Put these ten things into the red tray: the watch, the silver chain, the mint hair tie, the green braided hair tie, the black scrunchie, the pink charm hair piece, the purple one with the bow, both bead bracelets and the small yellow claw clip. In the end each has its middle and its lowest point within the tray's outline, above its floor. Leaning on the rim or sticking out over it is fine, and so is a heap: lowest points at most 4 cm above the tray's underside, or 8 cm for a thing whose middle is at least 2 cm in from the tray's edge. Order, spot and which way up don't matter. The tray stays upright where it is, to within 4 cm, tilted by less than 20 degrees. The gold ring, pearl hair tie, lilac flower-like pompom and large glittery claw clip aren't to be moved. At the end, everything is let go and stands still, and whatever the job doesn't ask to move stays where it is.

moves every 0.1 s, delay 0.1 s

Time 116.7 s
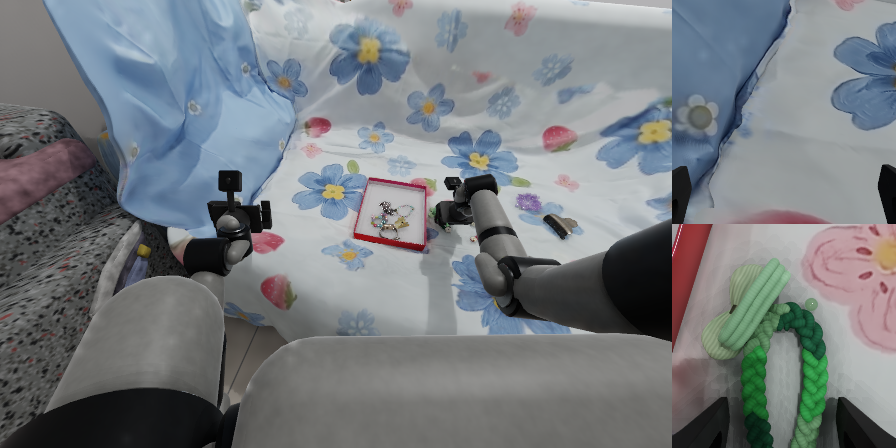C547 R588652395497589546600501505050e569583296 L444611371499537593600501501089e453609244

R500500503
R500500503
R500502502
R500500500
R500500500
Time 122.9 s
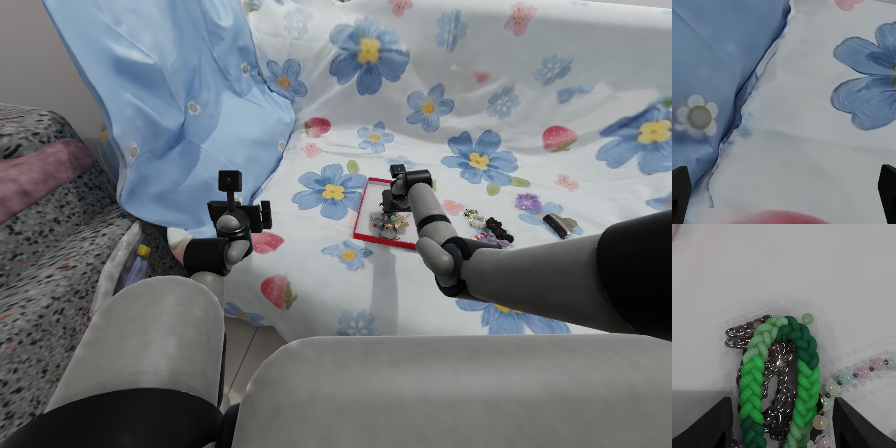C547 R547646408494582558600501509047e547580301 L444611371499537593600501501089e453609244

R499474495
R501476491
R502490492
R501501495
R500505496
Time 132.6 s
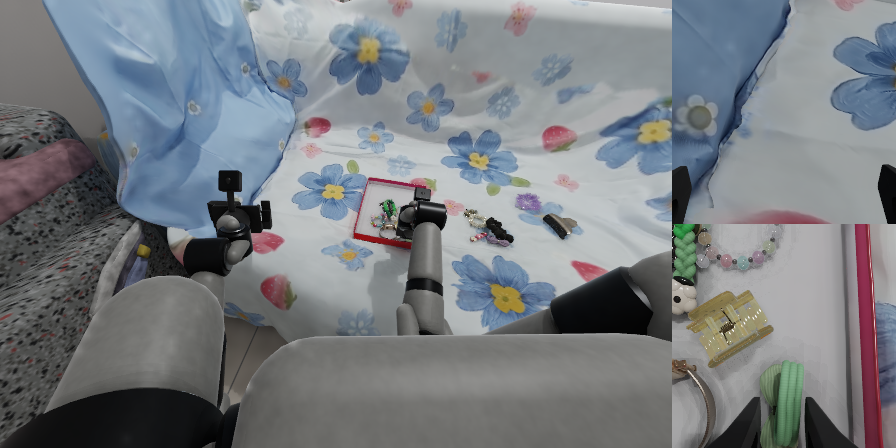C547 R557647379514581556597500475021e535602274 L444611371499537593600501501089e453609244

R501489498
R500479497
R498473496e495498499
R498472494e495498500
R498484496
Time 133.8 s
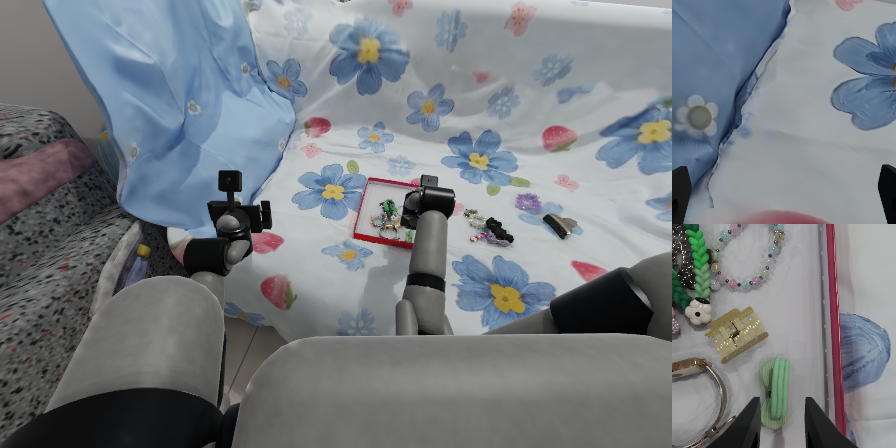C547 R558635378516580557597500474021e533601274 L444611371499537593600501501089e453609244

hold
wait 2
R510500500499502500500
R521500500498504500500
R533498500498508501504
R536494503499508500504
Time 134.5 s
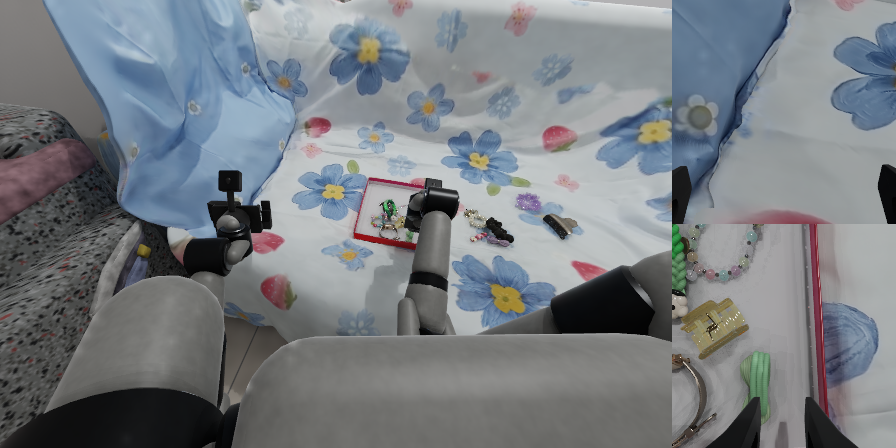C547 R563637376517583554595500470021e534601276 L444611371499537593600501501089e453609244

R536494504499508501506
R536495504498508501500
R537494504498509501505
R535493505499508501500
R535492505499508501505
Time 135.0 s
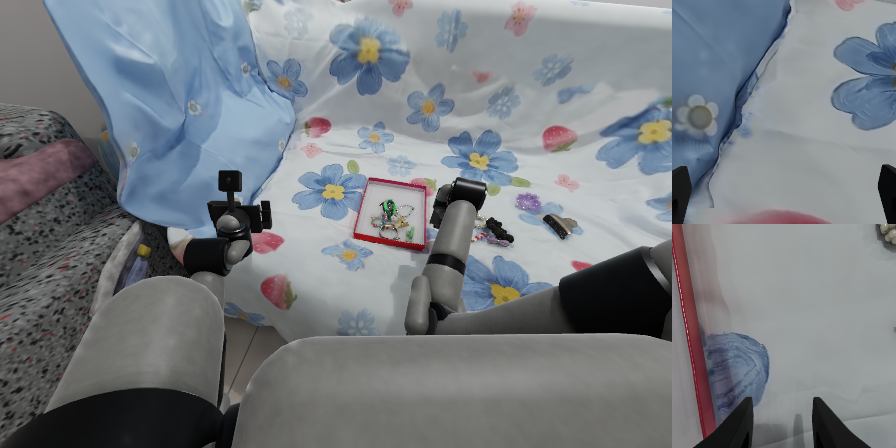C547 R582638376524585546589499455028e538596284 L444611371499537593600501501089e453609244

R536492505499508501500
R537492505499508501505
R537492505500508500500
R525491505501505499500
R520494504500504499500
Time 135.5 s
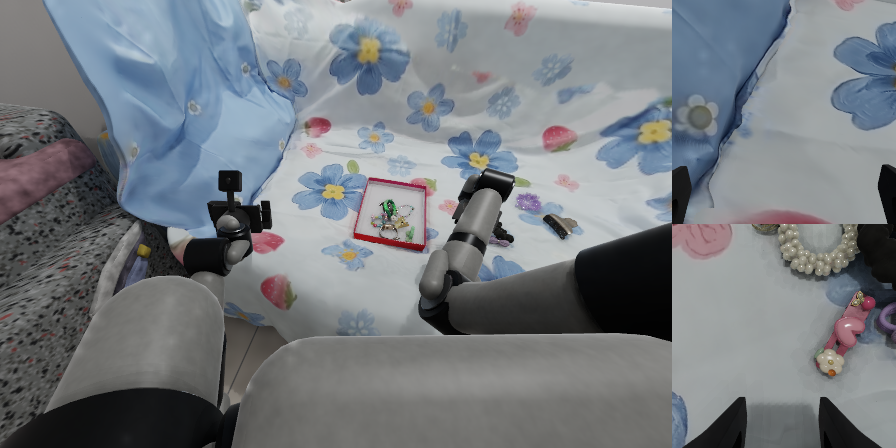C547 R598638376526588539583501444034e543590292 L445611371499537593600501501089e453609244

R520500504500504500500
R524500502500505499500
R521497502500505498500
R513498503501503499500e502489508
R509500503
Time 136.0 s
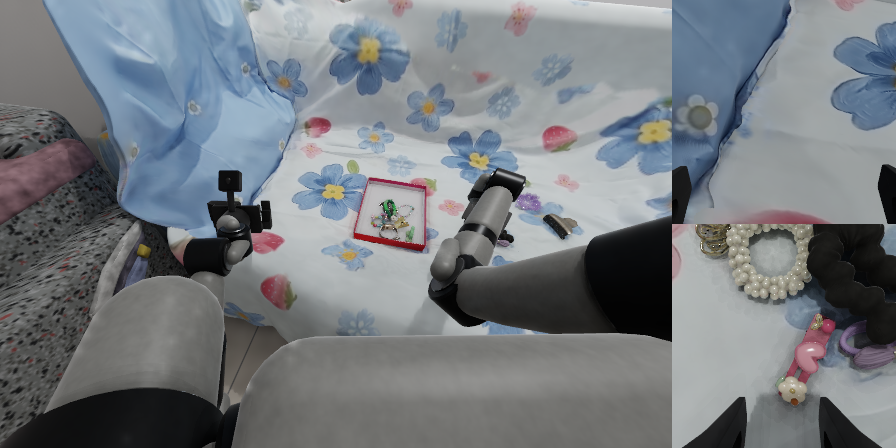C547 R606640377528589536579500438034e546585296 L445611371499537593600501501089e453609244

R505502503
R503504503
R506502503
R507502502501502499500
R507500501
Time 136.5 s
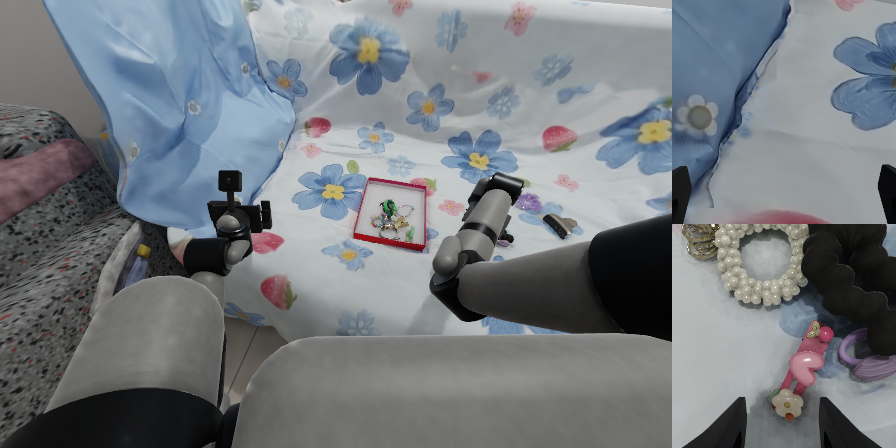C547 R607644377528589536579501438034e547584297 L445611371499537593600501501089e453609244

R506496501
R505494502
R505494502
R505494502
R505495502
R505496501
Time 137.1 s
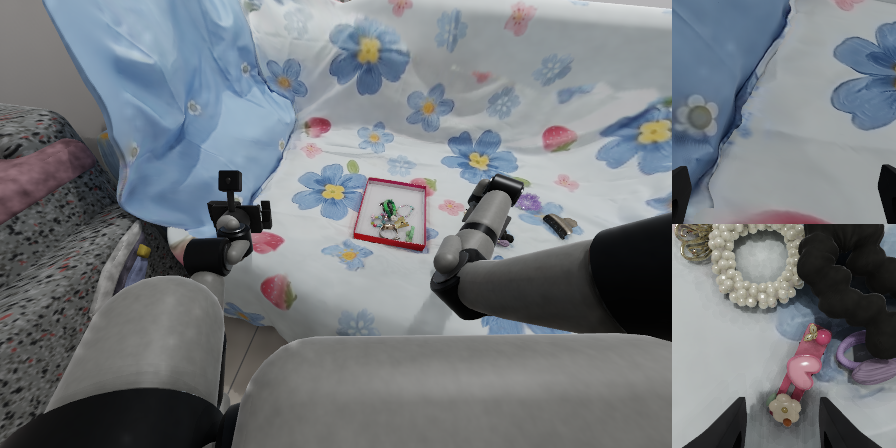C547 R607644378528589536578501437034e547584297 L445611371499537593600501501089e453609244

R503498499
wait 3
R500502499
R500505499
R501505499
R501507498499500500506
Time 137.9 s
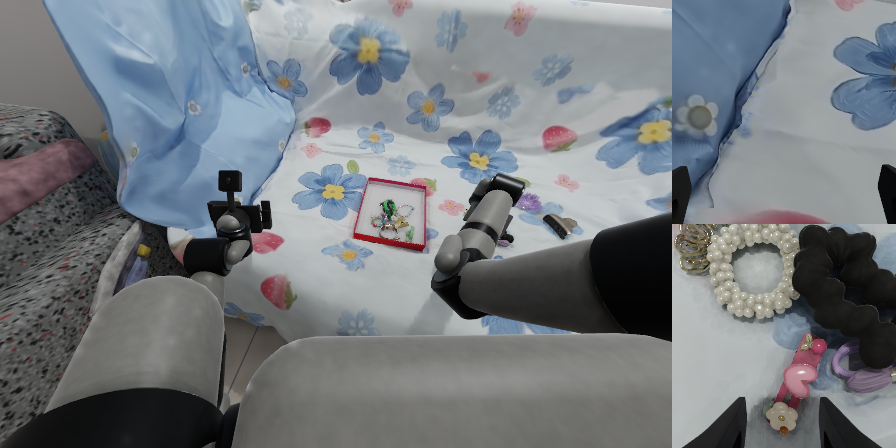C547 R608644378529588537578500437034e548583298 L445611371499537593600501501089e453609244

R501508498499500500506
R501507498
R502505499
R501507499
R501507499e498495502
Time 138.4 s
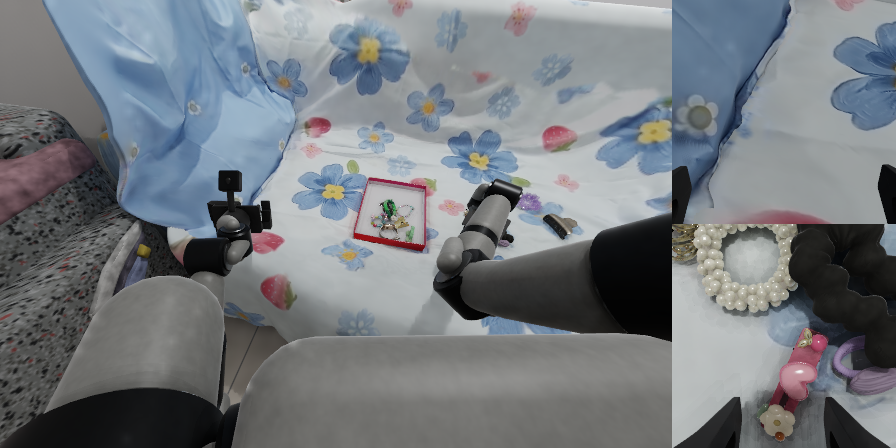C547 R608648377529589536578500437039e548584297 L445611371499537593600501501089e453609244

R500506499e498495503
R498503502
R494503505
R496505503
R497505502
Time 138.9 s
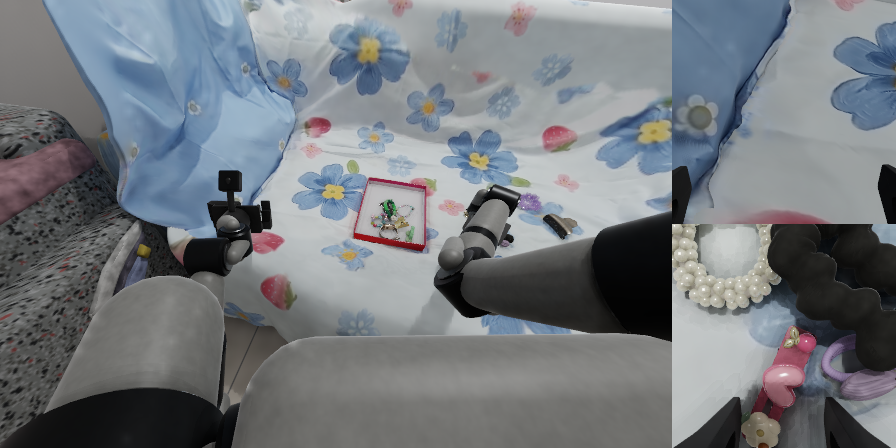C547 R609651376530589535577499437039e549583298 L445611371499537593600501501089e453609244

R499504502
R501502501
R500500500
R500500500
hold
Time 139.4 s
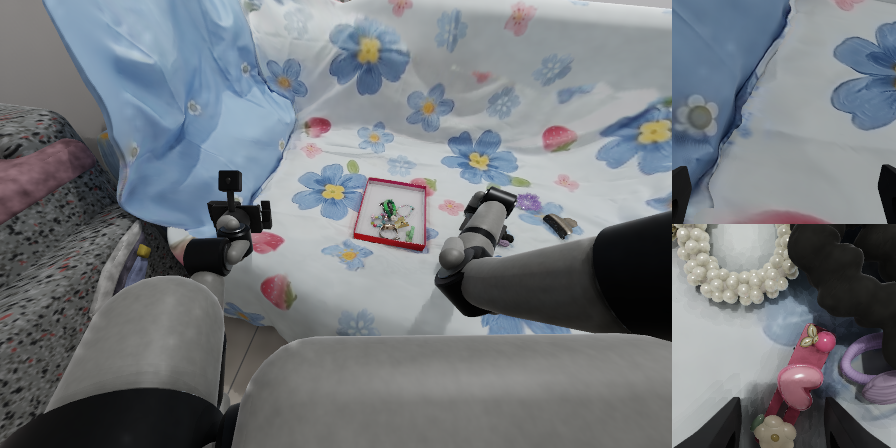C547 R608653377529589536578500437039e549583298 L445611371499537593600501501089e453609244

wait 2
R500501500
R500501500500500500462
R500500500500500500462
R499500500500500500477
R499500500500500500485
R499499500500500500485
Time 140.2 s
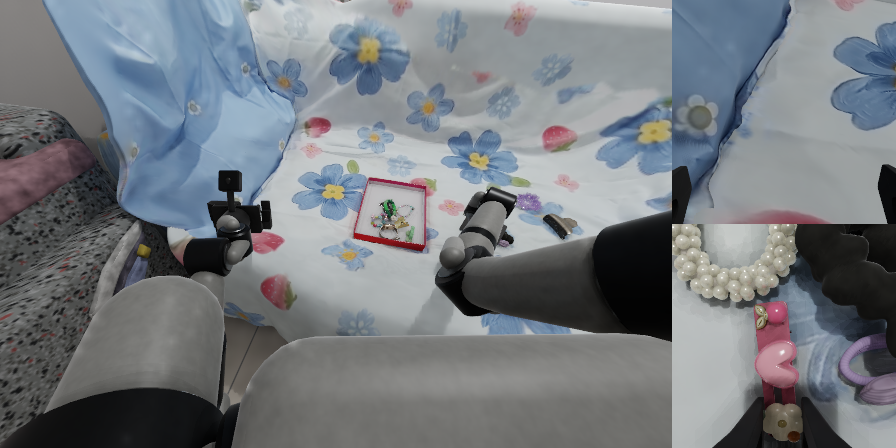C547 R609653377530589536578499437017e549583298 L445611371499537593600501501089e453609244

R499499501500500500485
R500487501
R500475500
R500464501
R496462503
R496478502
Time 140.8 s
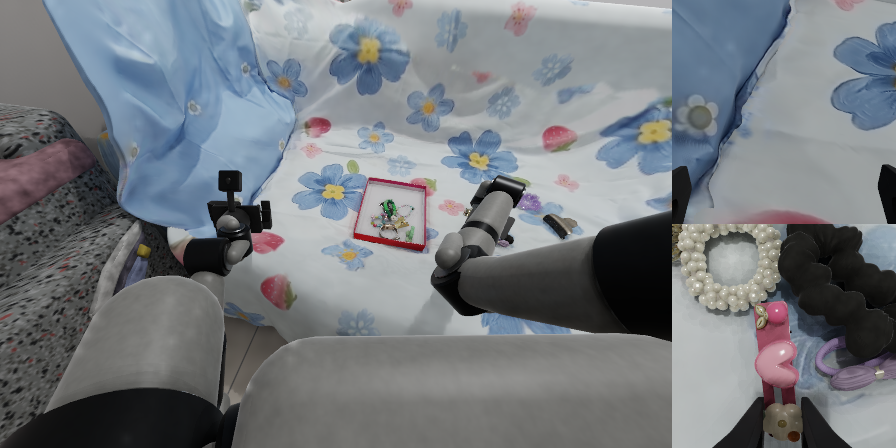C547 R610643377530589535577499436017e547582298 L445611371499537593600501501089e453609244

R498493501
R497500500
R497500500
R498501499
R498501499
R498501499
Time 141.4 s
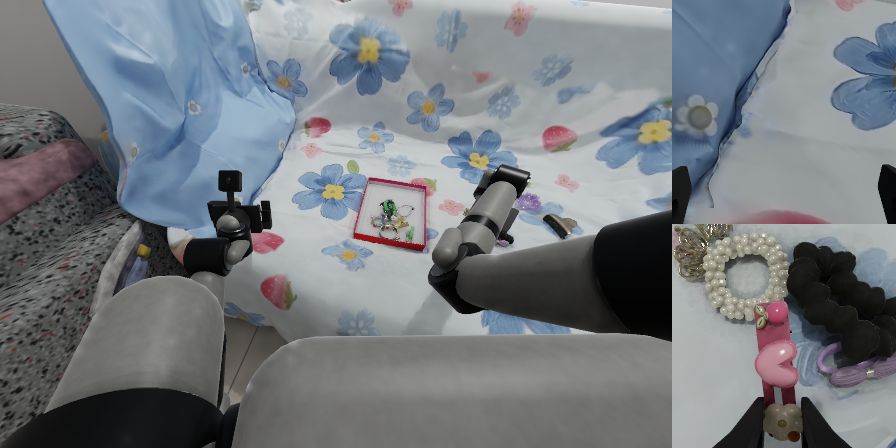C547 R609638378531588536577499436017e546582299 L445611371499537593600501501089e453609244

hold
hold
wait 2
R496490503501499500490
R492482505501498500490
R483482515503495498490
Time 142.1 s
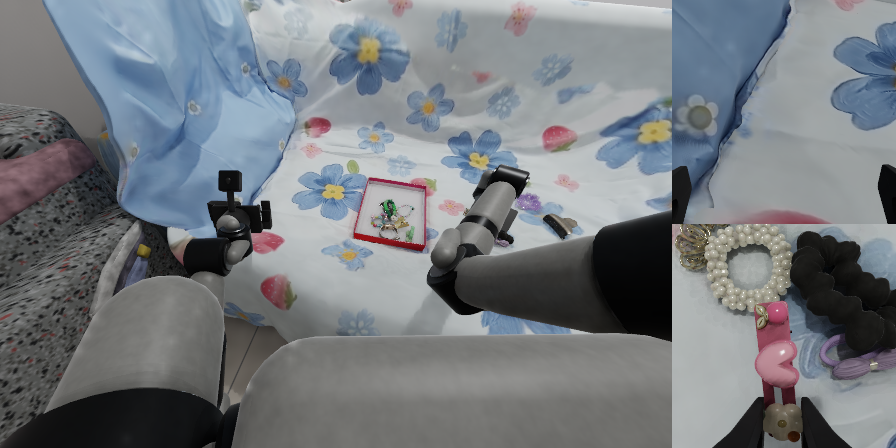C547 R608638377529589536578499437017e545582299 L445611371499537593600501501089e453609244

R475488521504493498490
R469495522504492498490
R471499520503492498490
R471500520503492498490
R472499522504492497490
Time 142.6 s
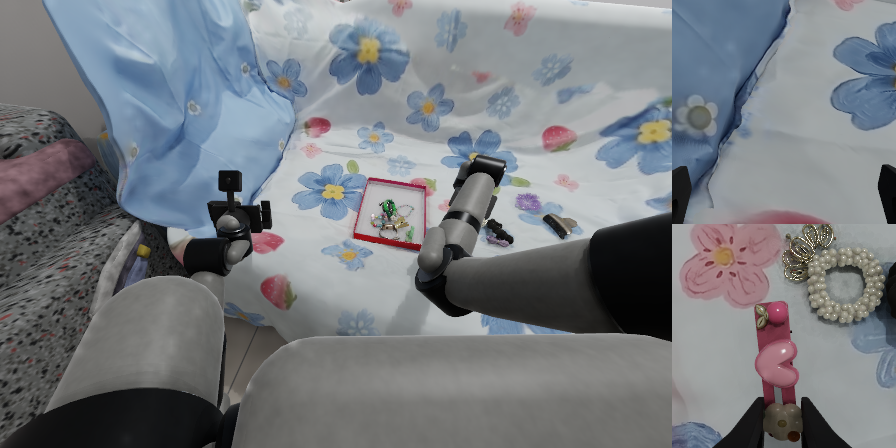C547 R595633387527586544585500448017e541582298 L445611371499537593600501501089e453609244

R470499522504492498490
R471499521504492498490
R472498521504493498490e501501499
R471499521504493498490e503500500
R474500521504492497490
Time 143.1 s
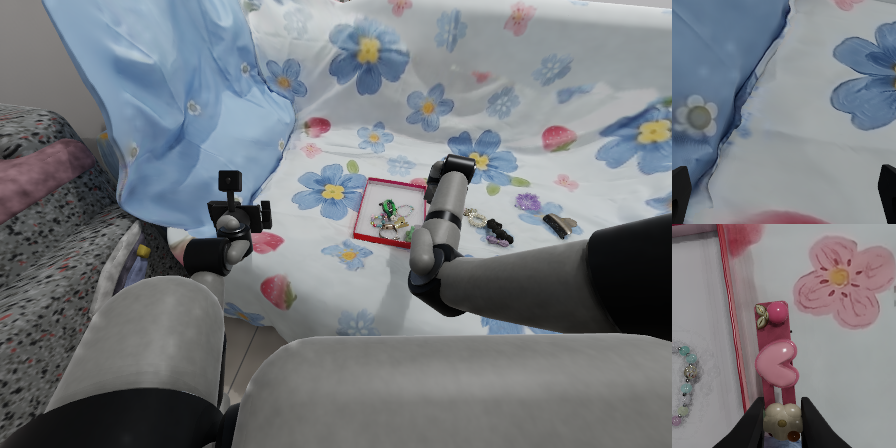C547 R578633398521581554592502461017e538581298 L444611371499537593600501501089e453609244

R478500519503493497490
R477505519503493498490
R476504523505493498490
R485515517504496498490
R494525510503498498490
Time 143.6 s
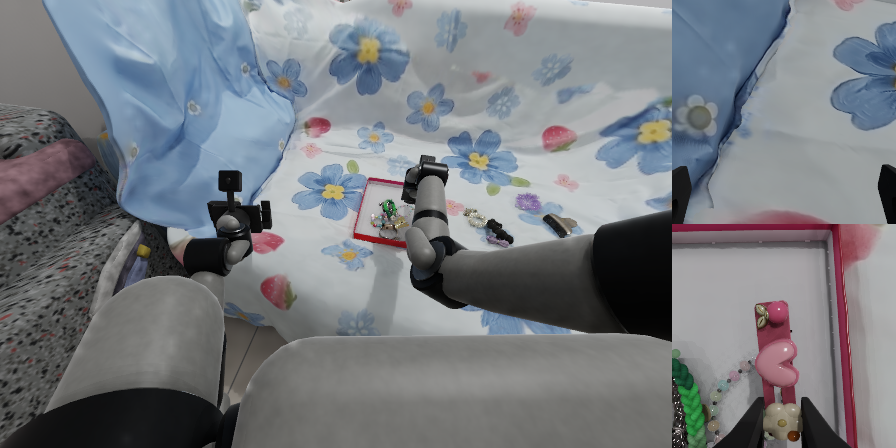C547 R563639407515578561597502474017e539579300 L444611371499537593600501501089e453609244

R504518504
R507505502
R507498505
R505502505
R506504501500501499514
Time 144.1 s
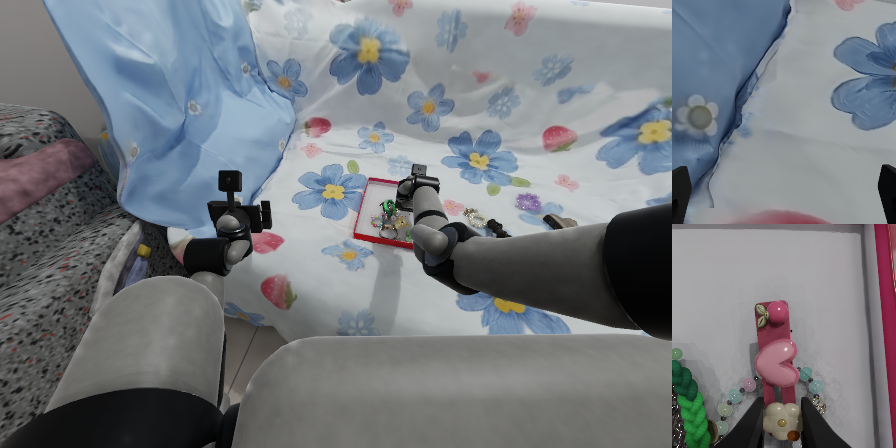C547 R561647409514577562597501476017e543575303 L444611371499537593600501501089e453609244

R509499501500501499514e506492504
R508492504502501499512
R506492505
R503496502e502496502
hold
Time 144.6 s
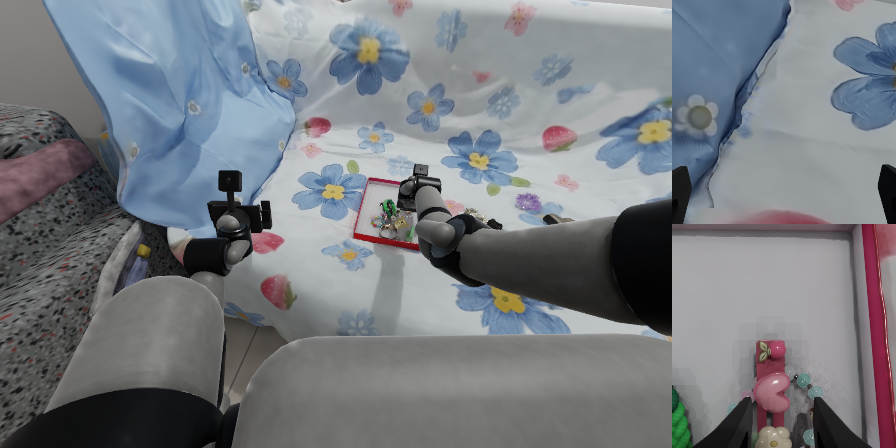C547 R563647409516577562597500475028e545573304 L444611371499537593600501501089e453609244

R502497501
R499485500
R497477497e476518487
R493474493e478517486
R494476491
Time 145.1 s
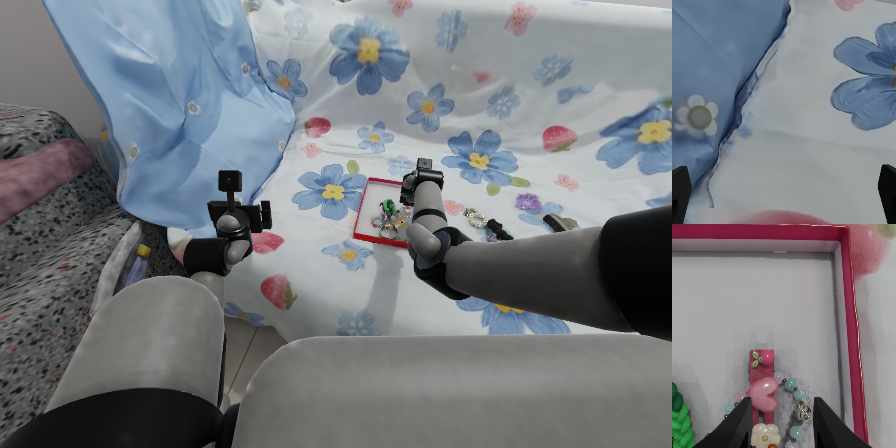C547 R564640409516576563597500475028e539577301 L444611371499537593600501501089e453609244

R500488492
R502498496
R501504496
R502503497
R501501498
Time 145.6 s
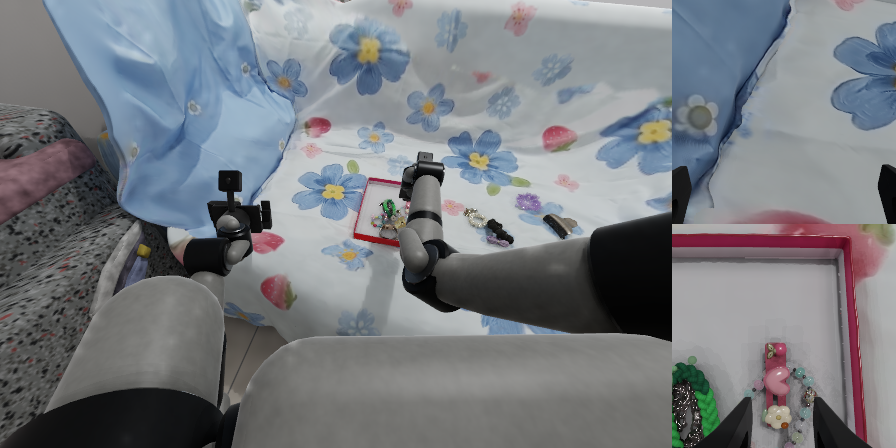C547 R563635408516576563597501475028e536580299 L444611371499537593600501501089e453609244

R502500498
hold
hold
hold
hold
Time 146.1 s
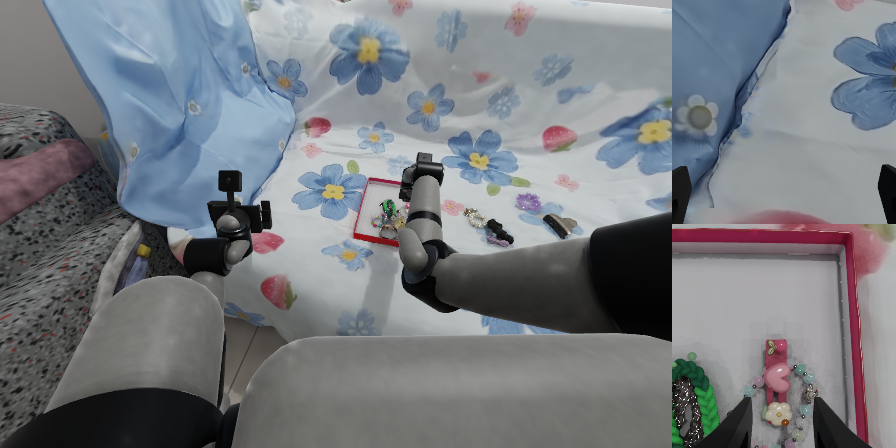C547 R562635407516576563597501475028e536580298 L444611371499537593600501501089e453609244

R510500496498499500500
R520500492498497500500
R532499490498495499507
R538501487497495499507
R540502485496495499508
R539500486496494499505e535513492
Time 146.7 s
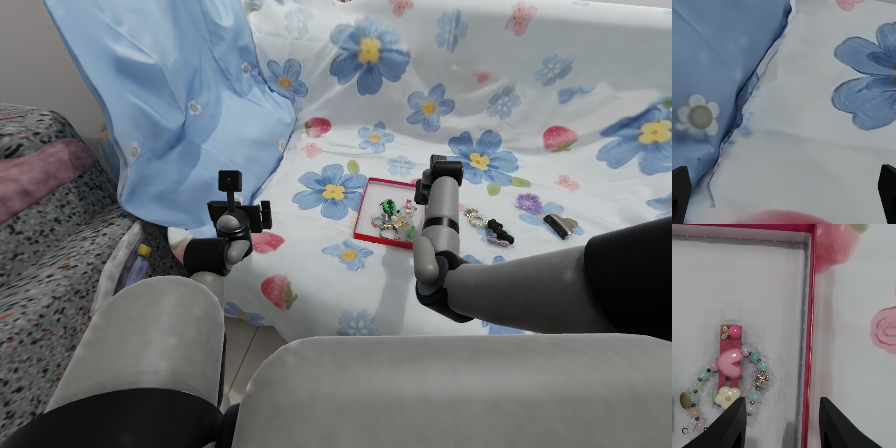C547 R573636403509579560598502483035e543585296 L444611371499537593600501501089e453609244

R538499487497494498508e537510492
R540499487497494498506
R539500486497494499508
R537499487497494499505
R537498488497494499507
